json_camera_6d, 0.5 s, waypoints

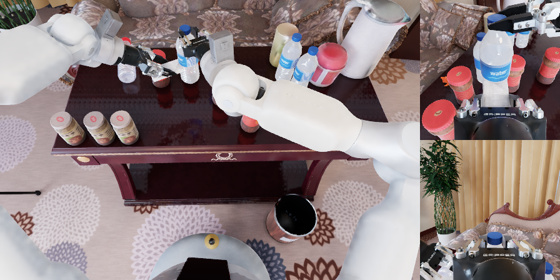R -70 -307 716, -44 -68 59, 90 -39 22, 29. L -123 -224 805, 67 3 74, 45 78 -44, 50. Camera 764, 0 -50 -87
{"right": {"position": [-0.070, -0.307, 0.716], "rotation": [-0.080, -0.624, -0.777, 0.895, -0.387, 0.219], "gripper": 0.029}, "left": {"position": [-0.123, -0.224, 0.805], "rotation": [0.594, -0.626, -0.505, 0.450, 0.779, -0.437], "gripper": 0.050}}

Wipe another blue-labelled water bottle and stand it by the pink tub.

{"right": {"position": [-0.072, -0.305, 0.716], "rotation": [-0.079, -0.625, -0.776, 0.893, -0.390, 0.223], "gripper": 0.000}, "left": {"position": [-0.116, -0.201, 0.845], "rotation": [0.591, -0.628, -0.506, 0.445, 0.778, -0.444], "gripper": 0.007}}
